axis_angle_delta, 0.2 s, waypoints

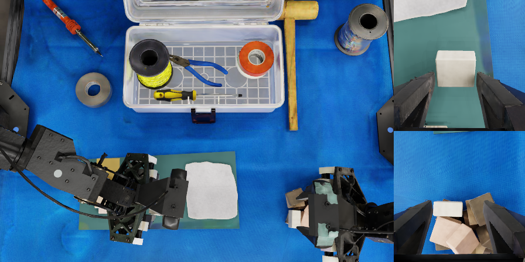R -165 -180 97, 1 53 -85, 100 -1 1, 45. L -154 93 58, -14 -33 -94, -99 12 10, 33. Camera -159 6 785, 20 1 -98, 1 -100 -1

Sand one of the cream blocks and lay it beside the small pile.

right position: -1.3 -3.0 1.0; rotation: 0.76 -0.15 -0.64 2.5; gripper: 4.4
left position: -0.2 1.4 0.9; rotation: 0.93 -0.19 0.32 7.4; gripper: 0.0
